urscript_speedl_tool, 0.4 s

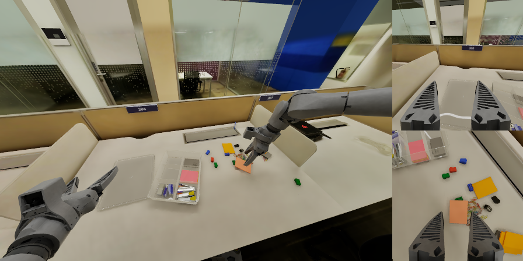R 301 540 414, -19 98 7, 36 0 93, 83. L -385 397 228, -33 39 86, 93 0 36, 119. Base. Camera 631, 0 62 78, 100 0 0

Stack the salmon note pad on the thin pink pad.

speedl(in_tool([-0.023, 0.011, 0.017, -0.01, 0.03, 0.04]), a=5) # right
rq_move(75) # right
speedl(in_tool([0.000, 0.000, 0.000, 0.00, 0.00, 0.00]), a=5) # left
rq_move(2) # left
set_base([0.000, 0.000, 0.000])
